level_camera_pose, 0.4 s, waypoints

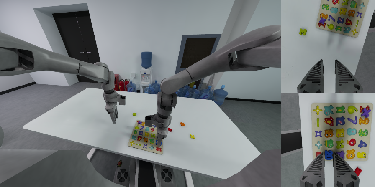R 114 560 332, 0 100 0, 23 0 97, 35. L -194 495 466, 0 100 0, 0 0 -100, 45. Base. Camera 581, 0 50 87, 100 1 0
R529640333500600500523500597035 L451624366500600500500500400045 B500500500

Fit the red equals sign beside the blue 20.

R531636333500600499525501597035 L452624367500600500500500400045
